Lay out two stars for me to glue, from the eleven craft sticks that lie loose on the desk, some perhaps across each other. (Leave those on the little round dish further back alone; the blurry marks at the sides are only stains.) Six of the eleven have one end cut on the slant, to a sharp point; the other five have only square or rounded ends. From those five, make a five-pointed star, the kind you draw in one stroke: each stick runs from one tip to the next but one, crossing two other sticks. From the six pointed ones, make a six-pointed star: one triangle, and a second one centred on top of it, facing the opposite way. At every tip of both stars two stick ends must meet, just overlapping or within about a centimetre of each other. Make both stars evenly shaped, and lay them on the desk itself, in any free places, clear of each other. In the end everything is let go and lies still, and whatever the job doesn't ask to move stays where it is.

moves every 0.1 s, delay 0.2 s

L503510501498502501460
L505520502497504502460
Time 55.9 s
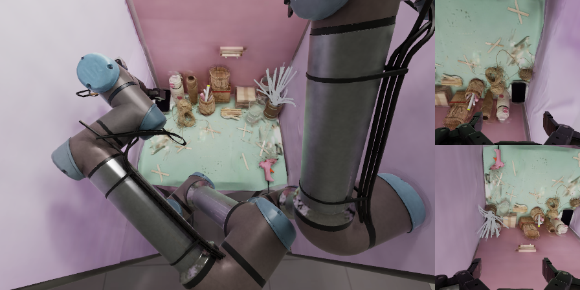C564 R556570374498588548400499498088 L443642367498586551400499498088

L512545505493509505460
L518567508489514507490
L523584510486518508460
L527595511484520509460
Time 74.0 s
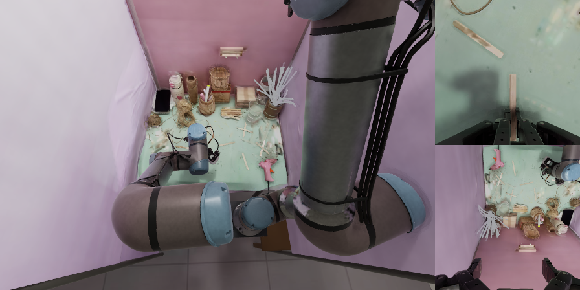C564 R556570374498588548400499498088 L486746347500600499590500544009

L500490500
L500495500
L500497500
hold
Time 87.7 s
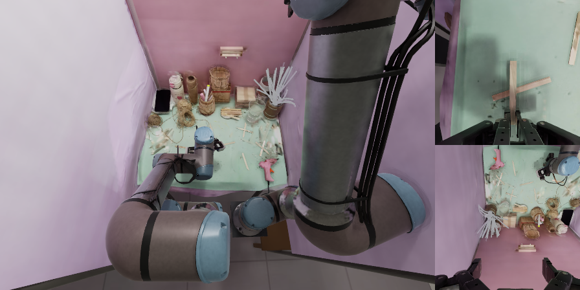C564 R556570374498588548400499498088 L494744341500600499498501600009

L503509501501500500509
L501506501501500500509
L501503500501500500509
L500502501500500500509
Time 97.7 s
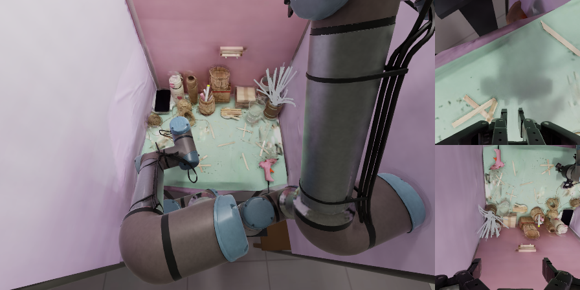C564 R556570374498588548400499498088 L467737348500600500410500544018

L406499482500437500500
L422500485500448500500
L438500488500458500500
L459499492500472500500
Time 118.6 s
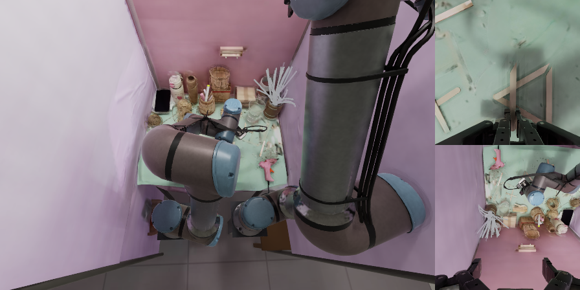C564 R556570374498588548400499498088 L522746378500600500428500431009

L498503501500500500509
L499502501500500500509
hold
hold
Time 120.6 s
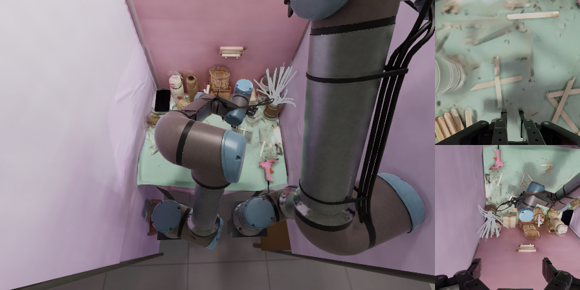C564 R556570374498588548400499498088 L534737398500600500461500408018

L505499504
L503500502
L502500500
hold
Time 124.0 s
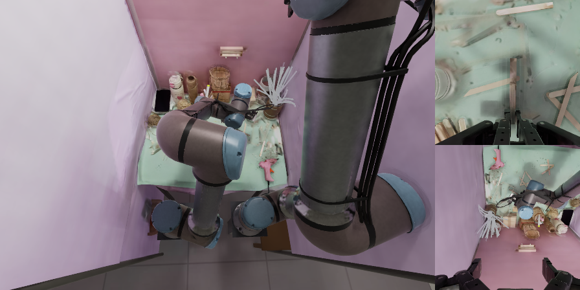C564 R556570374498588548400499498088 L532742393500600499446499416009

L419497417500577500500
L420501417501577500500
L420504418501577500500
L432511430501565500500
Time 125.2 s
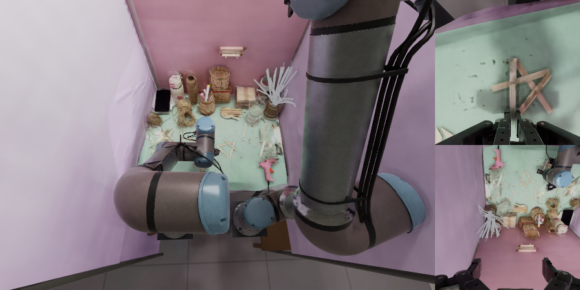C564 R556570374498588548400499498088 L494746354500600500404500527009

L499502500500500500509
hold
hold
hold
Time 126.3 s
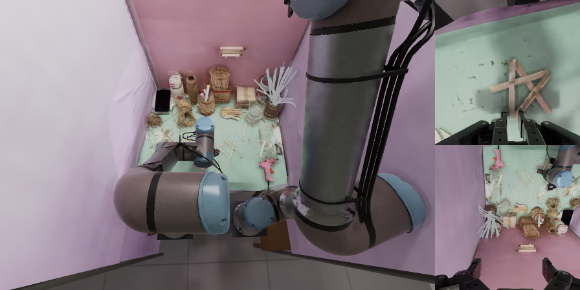C564 R556570374498588548400499498088 L494745354500600499404500527018

L583478526501503500500
L595486529
L601492530500503500500
L604496531500503500500
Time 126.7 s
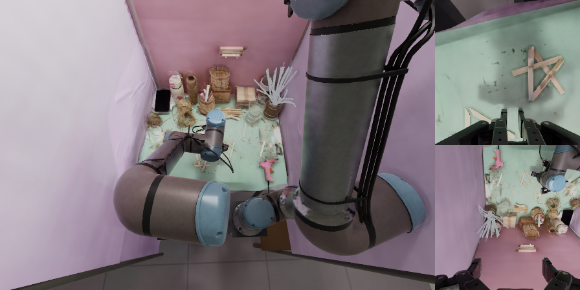C564 R556570374498588548400499498088 L507738359500600500404500528018

L605499531500503500500
L606500531500503500500
L606500530
L606500530500503500500
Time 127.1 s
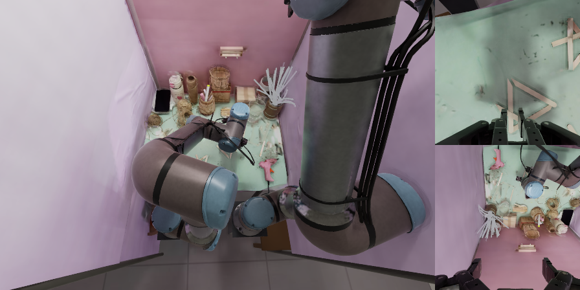C564 R556570374498588548400499498088 L531737367500600500405500531018

L603500529
L600500528500503500500
L583500523
L566500518
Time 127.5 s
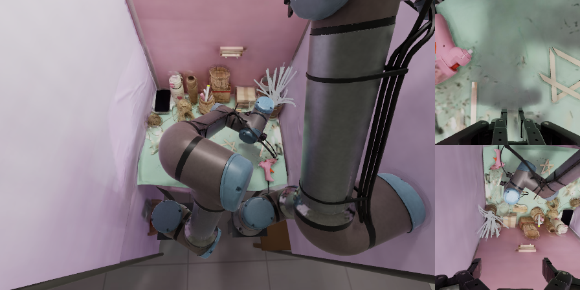C564 R556570374498588548400499498088 L556737375500600500406500533018

L544500511
L527500506
L515500503
L508500501
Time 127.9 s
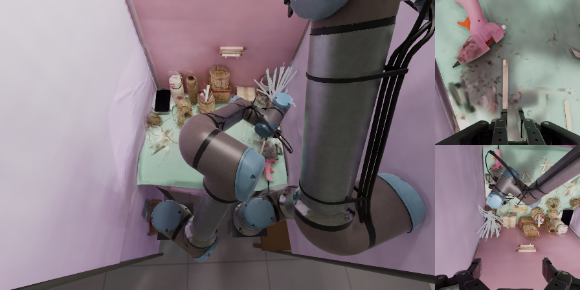C564 R556570374498588548400499498088 L572737380500600500406500534018

L504500500
hold
hold
L498500499
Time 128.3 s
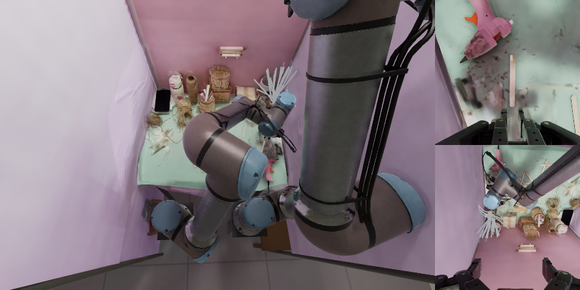C564 R556570374498588548400499498088 L576737380500600500406500534018

L497500499
L497500499
L498499500
L499498501
L499498501
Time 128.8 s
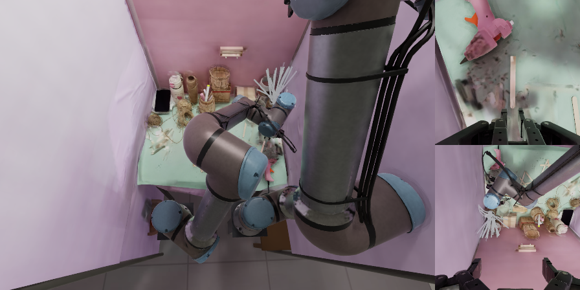C564 R556570374498588548400499498088 L576737380500600500406500534018

hold
hold
hold
hold
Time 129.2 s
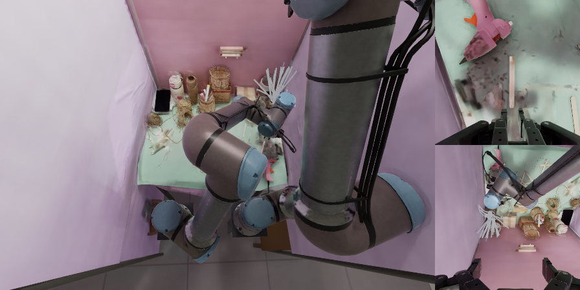C564 R556570374498588548400499498088 L575737380500600500406500534018

hold
L497511491
L494521481
L491529474
L490533471
L492529476
L494524482
L497517488
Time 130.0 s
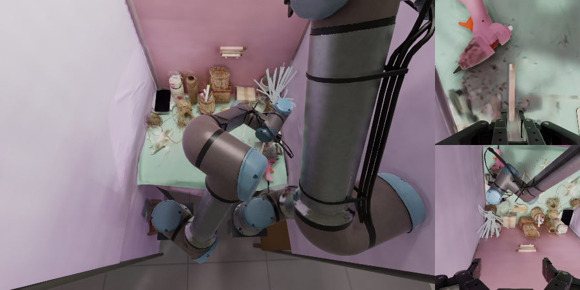C564 R556570374498588548400499498088 L573743375500600500406500534018

L498513493
L499510495
L500507497
L500505498
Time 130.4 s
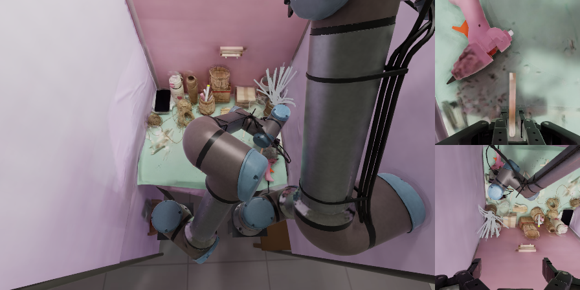C564 R556570374498588548400499498088 L572747372500600501406500534018

L500504498
L500503498499500500491
L500502498499500500491
L500501499500500500491
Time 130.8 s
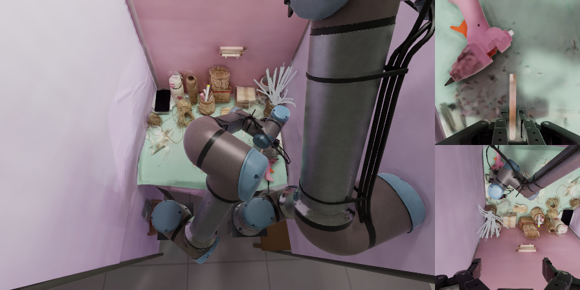C564 R556570374498588548400499498088 L572748372500600500406500534018

hold
L500494500
L500489500
L500481500
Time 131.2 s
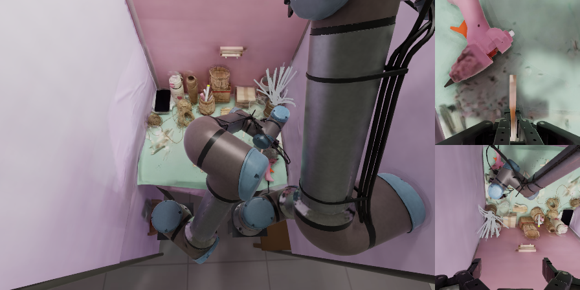C564 R556570374498588548400499498088 L572748371500600500406500534009

L500474501
L500476502
L500482502
L500488502
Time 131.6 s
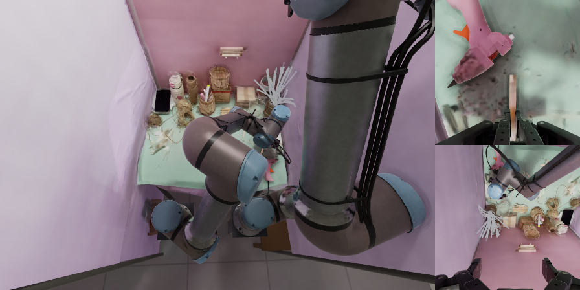C564 R556570374498588548400499498088 L572746371500600500406500534009

L500492502
L500494502
L500496502
L500497502
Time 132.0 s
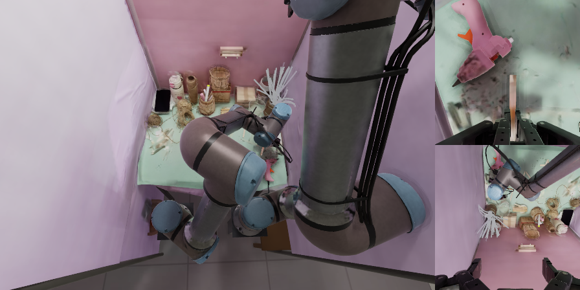C564 R556570374498588548400499498088 L572743371500600500406500534009

hold
hold
hold
hold
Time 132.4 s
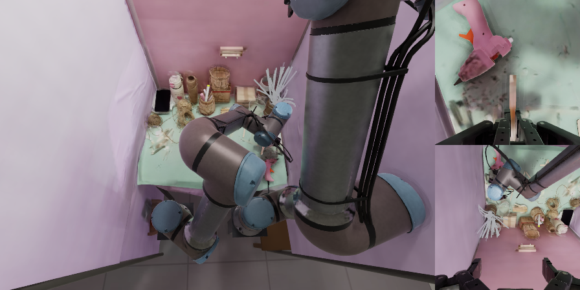C564 R556570374498588548400499498088 L572742371500600500406500534009

hold
L491497497499506500500
L481493494499513500500
L457493486499528500500
L436494480500541500500
L419496475500552500500
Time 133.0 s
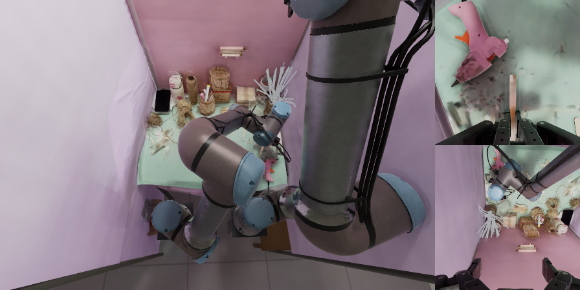C564 R556570374498588548400499498088 L570741371500600500408500539009

L409498472500559500500
L403499470500563500500
L400500469500564500500
L399501468500565500500
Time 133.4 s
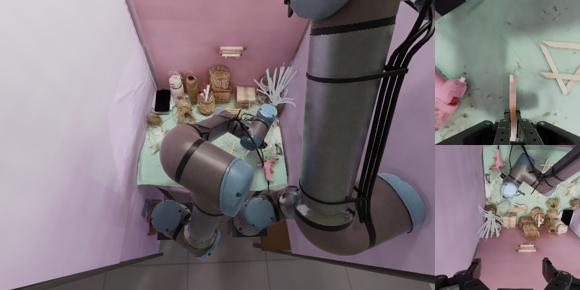C564 R556570374498588548400499498088 L553740366500600500430500571009

L399501468500565500500
L399501468500566500500
L399501468500566500500
L401503468500565500500
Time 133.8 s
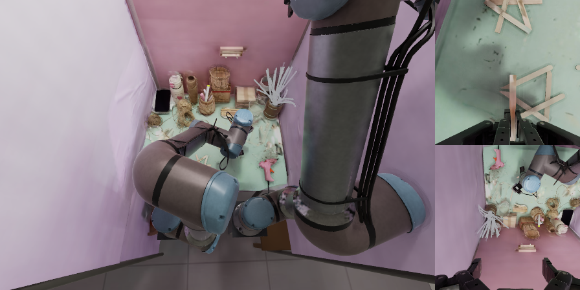C564 R556570374498588548400499498088 L528739359500600500476500597009

L402505469500564500500
L417512473500554500500
L432518477500545500500
L453520483500531500500
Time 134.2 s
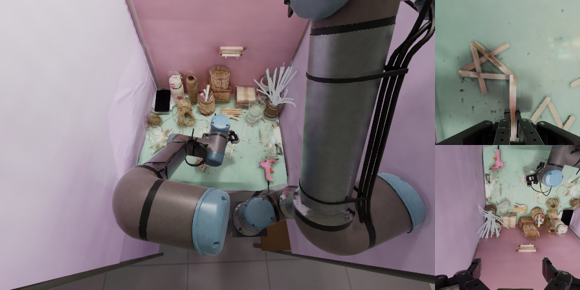C564 R556570374498588548400499498088 L506740353500600500526500597009

L472521489500519500500
L486517494500510500500
L494513496500505500500
L497510497500502500509
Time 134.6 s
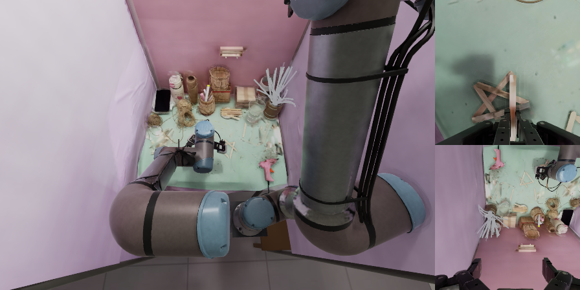C564 R556570374498588548400499498088 L493744349500600500553500585009

L499507498500501500509
L500505499500501500509
L500503499499500500509
L500502499
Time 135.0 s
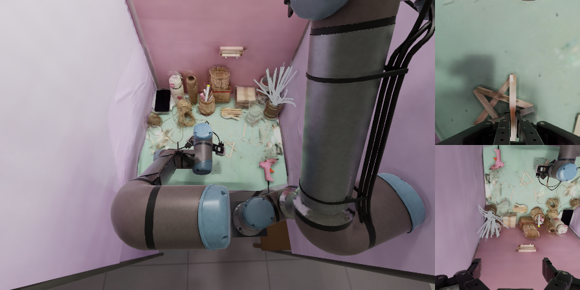C564 R556570374498588548400499498088 L492746348500600500556500583013

hold
hold
hold
hold
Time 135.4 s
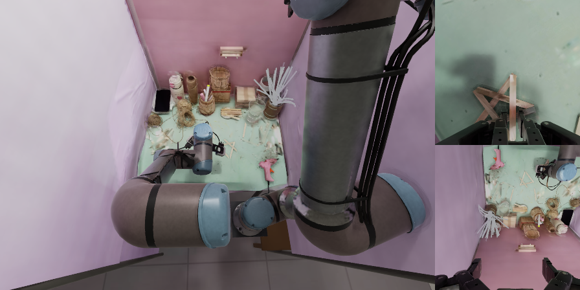C564 R556570374498588548400499498088 L492747348500600500556500583018

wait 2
L500493500
L500487500
L502478508501505500500
L505471517501509500500
L510471537501520500500
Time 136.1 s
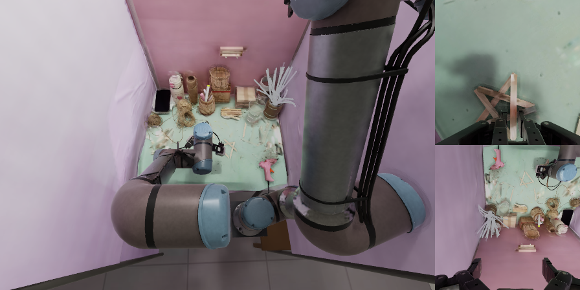C564 R556570374498588548400499498088 L492746348500600499555501583018

L516473554501530500500
L520480569500538500500
L523488578500542500500
L524494580500544500500
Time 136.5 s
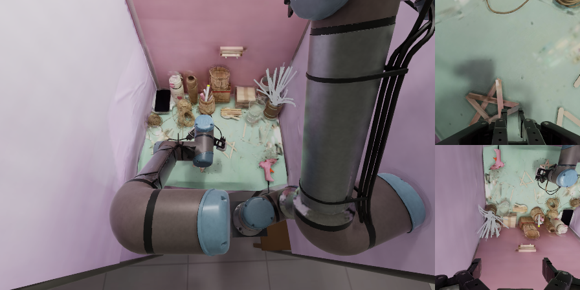C564 R556570374498588548400499498088 L493739355500600500566500575018

L524497580500543500500
L520499566500536500500
L516500553500529499500
L511501535500519499500
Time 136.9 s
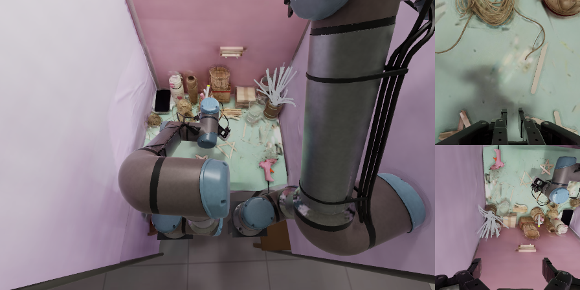C564 R556570374498588548400499498088 L498737374500600500588500547018

L507501521500512499500
L505500511500506500500
L503500505500503500500
L502500502
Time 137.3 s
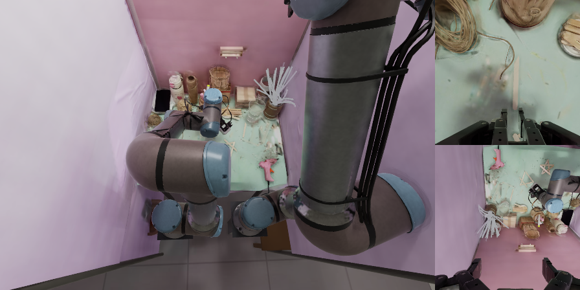C564 R556570374498588548400499498088 L501737384500600500595500530018

hold
hold
hold
hold
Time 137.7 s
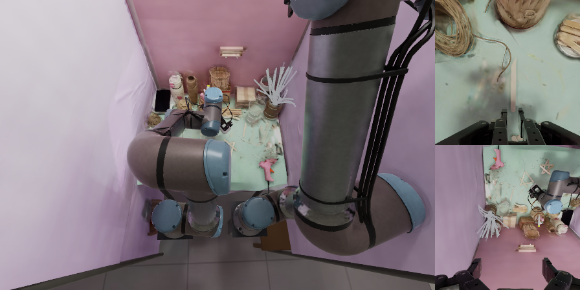C564 R556570374498588548400499498088 L502737385500600500596500528018

L499510506
L498520513
L497528518
L496533520
L496529517
L496524512
L497517508
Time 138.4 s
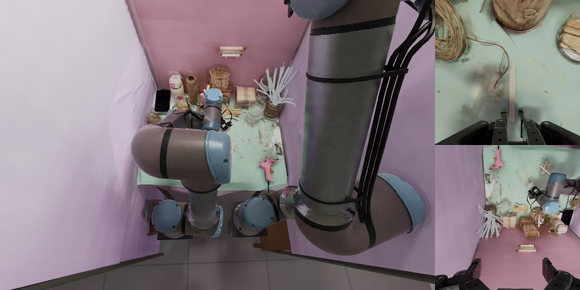C564 R556570374498588548400499498088 L502743389500600500596500528018

L498512504
L498508503
L499505501
L499503501
